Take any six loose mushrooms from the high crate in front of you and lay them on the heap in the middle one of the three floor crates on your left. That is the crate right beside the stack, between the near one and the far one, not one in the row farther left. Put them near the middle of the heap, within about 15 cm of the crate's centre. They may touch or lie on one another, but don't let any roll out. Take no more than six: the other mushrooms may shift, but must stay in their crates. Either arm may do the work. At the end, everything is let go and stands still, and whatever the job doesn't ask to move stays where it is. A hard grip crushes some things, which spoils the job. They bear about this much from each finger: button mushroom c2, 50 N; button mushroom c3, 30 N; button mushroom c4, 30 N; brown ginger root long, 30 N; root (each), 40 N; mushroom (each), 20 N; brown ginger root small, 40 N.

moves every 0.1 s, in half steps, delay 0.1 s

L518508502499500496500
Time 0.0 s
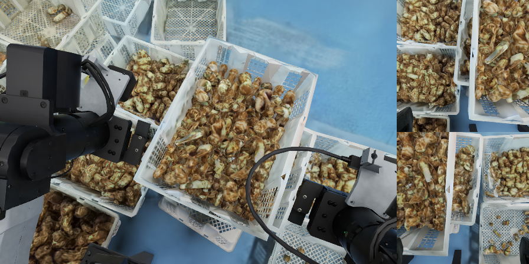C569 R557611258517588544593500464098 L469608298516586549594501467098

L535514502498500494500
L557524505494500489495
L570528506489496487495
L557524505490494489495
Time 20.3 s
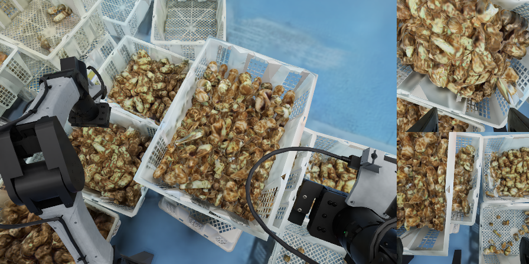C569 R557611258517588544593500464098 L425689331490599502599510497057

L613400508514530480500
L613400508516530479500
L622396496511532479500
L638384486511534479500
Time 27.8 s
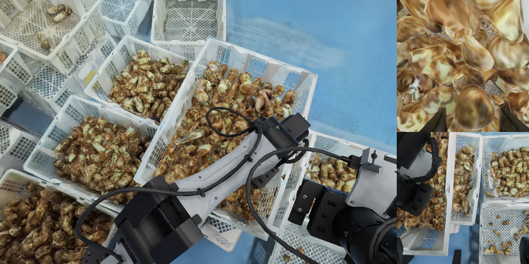C569 R557611258517588544593500464098 L537672286498600502568503426041

L496504499501500502495
L497502499500500500495
L498500501500500500495
L500500500500500500495
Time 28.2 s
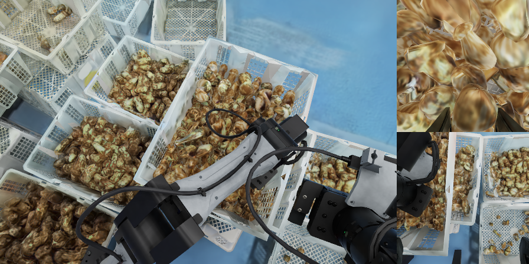C569 R557611258517588544593500464098 L537673286498600502568503426035

L500498500500500500495
L500498500500500500495
L500498500500500500495
L500482500500500500508
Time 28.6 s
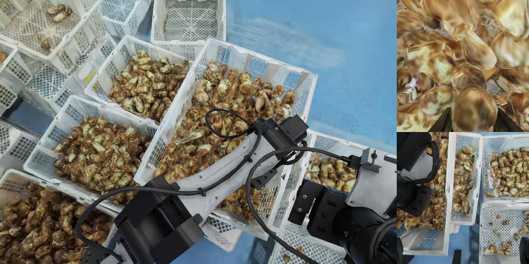C569 R557611258517588544593500464098 L537673286498600502568503426034

L500466500
L498436505
L503408514505500492500
L481396530510498488500
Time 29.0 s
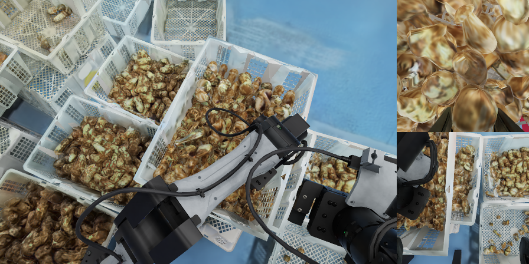C569 R557611258517588544593500464098 L535668284495600500567503426034

L455390540510494488500
L435398549510490488500
L429408558514486484500
L431426551512486487500
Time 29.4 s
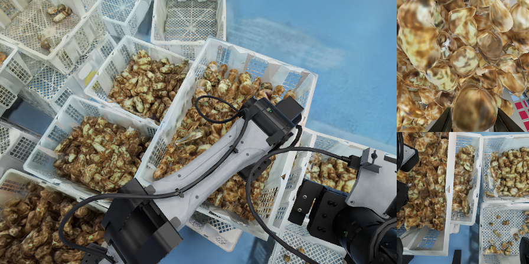C569 R557611258517588544593500464098 L526657290496600500572503431034

L426444542509484490500
L420458538506480494500
L417468534505478496500
L415472535505474496500
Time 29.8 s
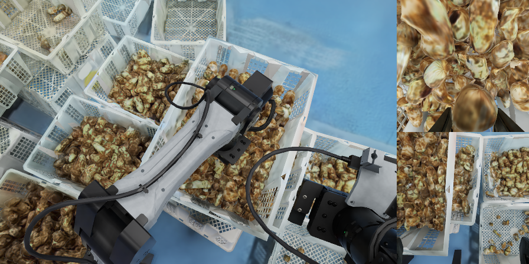C569 R557611258517588544593500464098 L514653298498600502580503440034

L414474533505474496500
L416474533505474496500
L417474534505472496500
L417476534506472498500
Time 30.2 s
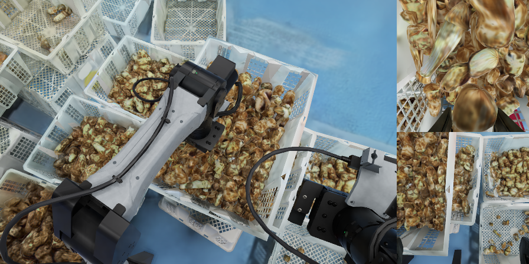C569 R557611258517588544593500464098 L501653304497600501588503453034

L416476533506472498500
L415476531506472498500
L414476531506470498500
L415476531506470498500
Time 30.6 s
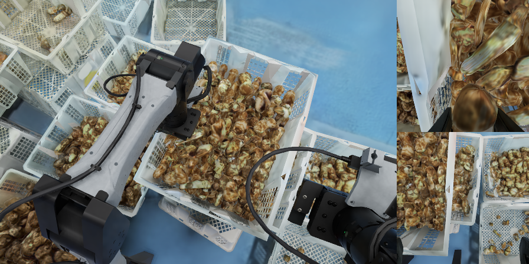C569 R557611258517588544593500464098 L487653311497600500595503468034

L416480533506470498500
L417482534506470498500
L420486538506470498500
L423500541506470498500
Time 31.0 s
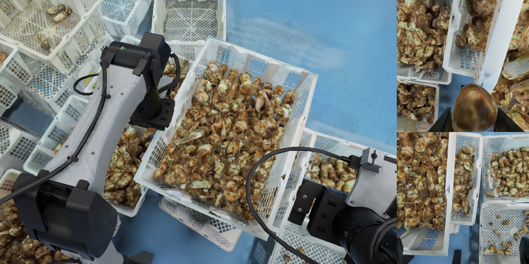C569 R557611258517588544593500464098 L473652316497600501599503484034

L428518541504468499500
L431528538502470499500
L432538535500468500500
L433546533500468500500
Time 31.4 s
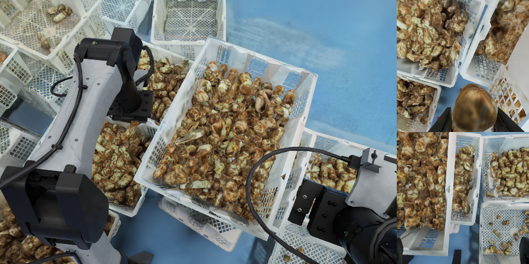C569 R557611258517588544593500464098 L461656322497600501600503499034

L436552528498468501500
L437560521496466499500
L439564520496466499500
L440564517497466499500
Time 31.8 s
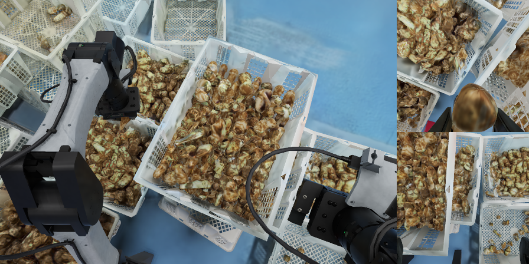C569 R557611258517588544593500464098 L451666327497600501599503516034

L442566517497466499500
L442568515497466499500
L445568513496466499500
L447572513496466499500
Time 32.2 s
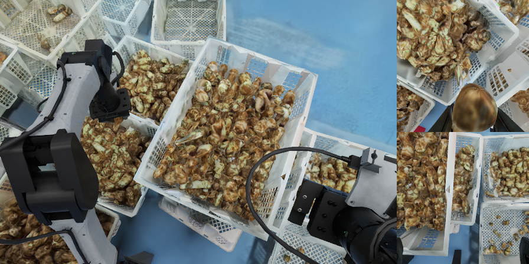C569 R557611258517588544593500464098 L442677331497600500595503532034

L446572515497464499500
L447570513497466499500
L446572509497464499500
L448574510497464499500
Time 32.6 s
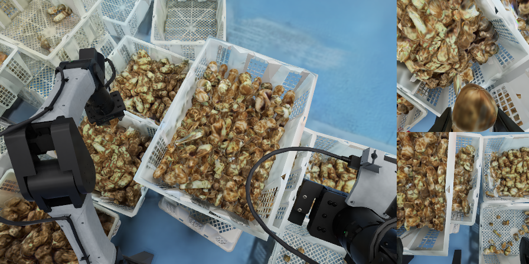C569 R557611258517588544593500464098 L433688335497600500588503547034

L450574510497466499500
L450574510496464499500
L450572514497464499500
L449566523502464499500
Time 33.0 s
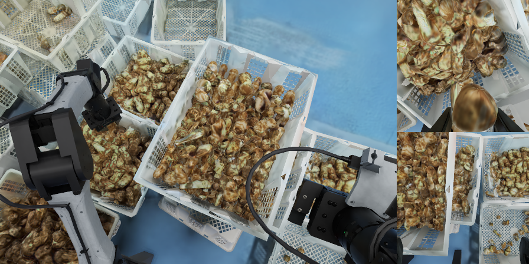C569 R557611258517588544593500464098 L427703334498600495579505560034

L447562530505466502500
L450562531505466502500
L451562530504468501500
L454568525504472501500
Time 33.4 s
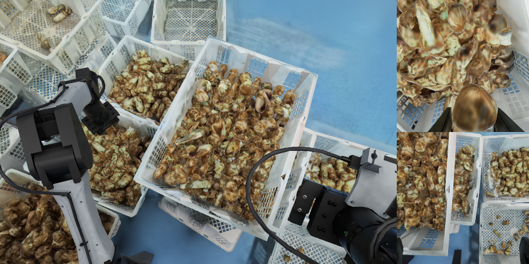C569 R557611258517588544593500464098 L420715337498600495569505572034

L453570523504476501500
L457568522504478501500
L463570522504484501500
L467570520504488501500
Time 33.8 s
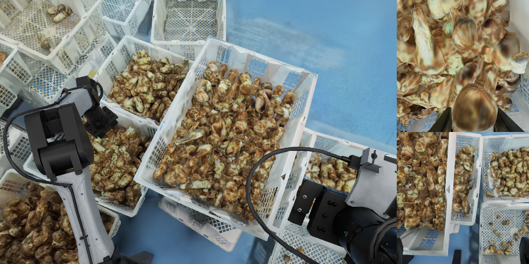C569 R557611258517588544593500464098 L415728338498600495562505578034

L472564517504492501500
L475542513504494501500
L478532515504494501500
L479526518507494502500
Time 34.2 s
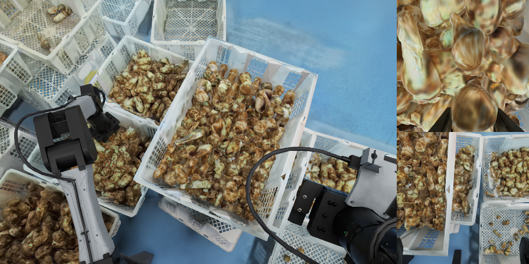C569 R557611258517588544593500464098 L414738338498600494560506579034

L479526518507496502500
L482526509
L483522511
L481514511
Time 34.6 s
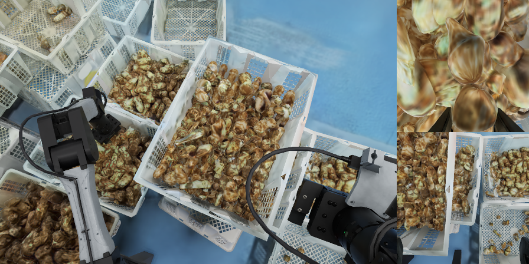C569 R557611258517588544593500464098 L414743338498600495560505580034

L479510514504496501500
L480510516504496501500
L479514514504496501500
L482520509
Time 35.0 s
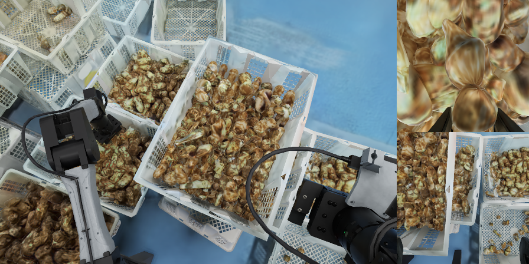C569 R557611258517588544593500464098 L414744340498600496560504580034

L482518504
L480514503503496503518
L479508506501496504518
L480504503501496504510
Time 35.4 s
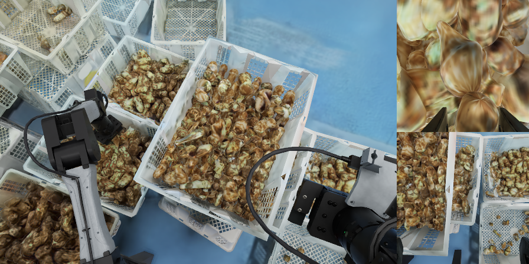C569 R557611258517588544593500464098 L414746340499600497560503580050

L479504501
L479502501
L481502500
L486502503
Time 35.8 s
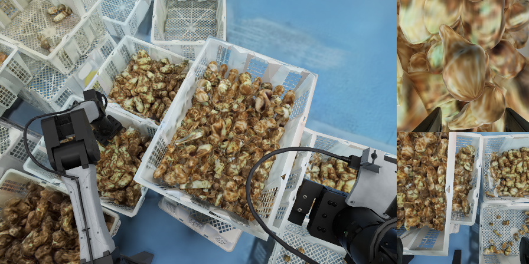C569 R557611258517588544593500464098 L413747340498600497559503581051

L490500502
L494500500
L494500500
L496500499
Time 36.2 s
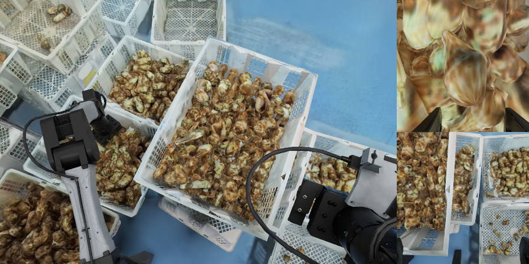C569 R557611258517588544593500464098 L412747340498600497559504581051

L496500499
hold
hold
hold
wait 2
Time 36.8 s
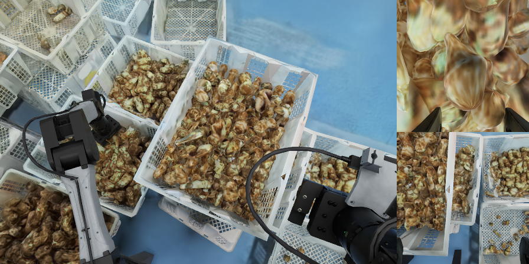C569 R557611258517588544593500464098 L411747340497600497559504581051

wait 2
L504482501
L504464501
L504432501
L505400502
L512358504502508499500
L520334514508516499500
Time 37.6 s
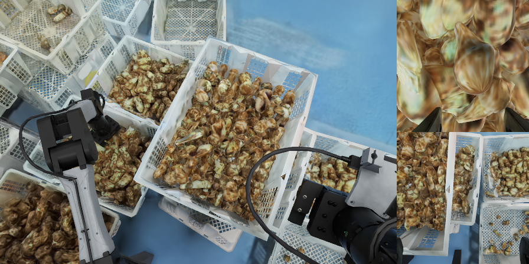C569 R557611258517588544593500464098 L412740337498600493558507581051

L531332516511530500500
L543344512511544500500
L552368502506554500500
L563384496504560499500
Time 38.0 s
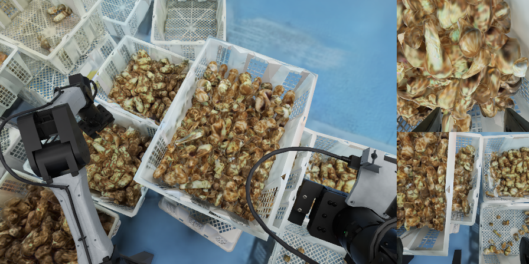C569 R557611258517588544593500464098 L414718338496600496568505573051

L566390495504564499500
L564388494506564498500
L564386494508564497500
L566386493508562497500
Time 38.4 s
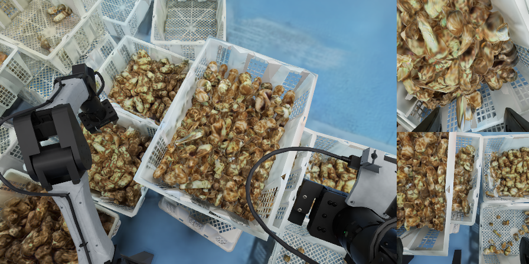C569 R557611258517588544593500464098 L423704337496600496586505551051

L569388490506562498500
L571392489506564498500
L572394487506564498500
L572394487508562497500
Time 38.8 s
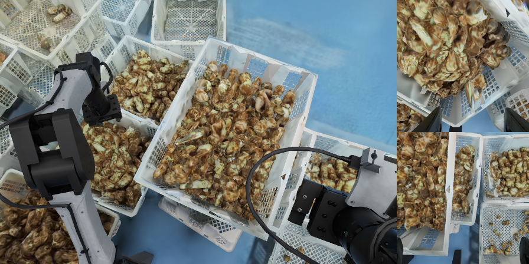C569 R557611258517588544593500464098 L433691335496600497597504526051

L572394487508562497500
L574392486508562497500
L575392490509562497500
L577390495514562497500
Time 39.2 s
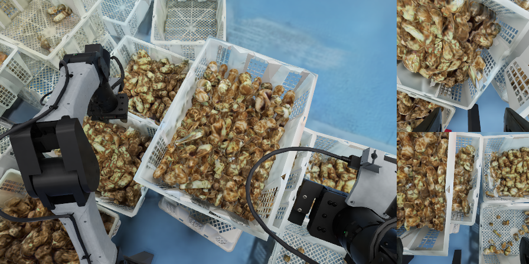C569 R557611258517588544593500464098 L442681331496600495600504502051

L580388497516562496500
L582388492515562495500
L583394489515562495500
L586400486515562495500
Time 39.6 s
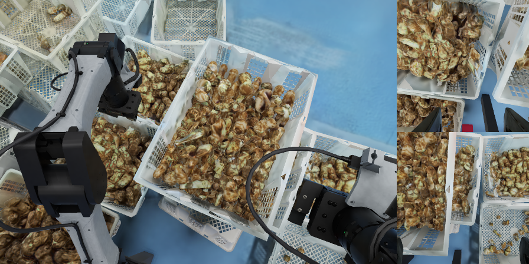C569 R557611258517588544593500464098 L455668328496600497596503471051

L592408484515560495500
L593412481517560494500
L569428486515544495500
L570432481513544495500
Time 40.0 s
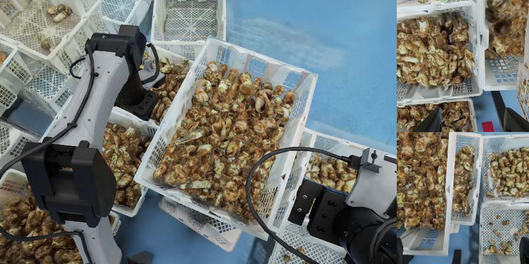C569 R557611258517588544593500464098 L468660325497600501584503447051

L578434476512546493500
L569440479512540493500
L578440476512542493500
L583444472510546492500
